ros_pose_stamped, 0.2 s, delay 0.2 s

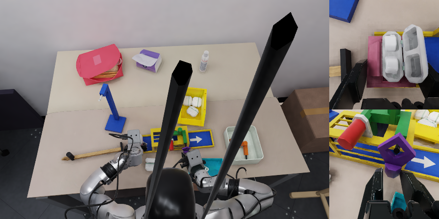R 269 -91 68, 83 26 -50, 31 -95 1, 21. L 331 121 26, 64 4 -77, 4 -100 -1, 60. Camera -49 21 1004, 49 -3 -87, -5 -100 1
right_pose: {position: {x: 0.2689, y: -0.0907, z: 0.0679}, orientation: {x: -0.855, y: -0.137, z: -0.494, w: 0.075}}
right_gripper: {position: 0.0211}
left_pose: {position: {x: 0.3314, y: 0.1215, z: 0.0264}, orientation: {x: -0.941, y: -0.020, z: -0.338, w: 0.012}}
left_gripper: {position: 0.0600}

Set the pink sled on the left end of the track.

right_pose: {position: {x: 0.2797, y: -0.0914, z: 0.0615}, orientation: {x: -0.859, y: -0.135, z: -0.488, w: 0.075}}
right_gripper: {position: 0.0074}
left_pose: {position: {x: 0.3354, y: 0.1205, z: 0.0225}, orientation: {x: -0.942, y: -0.020, z: -0.336, w: 0.005}}
left_gripper: {position: 0.0481}
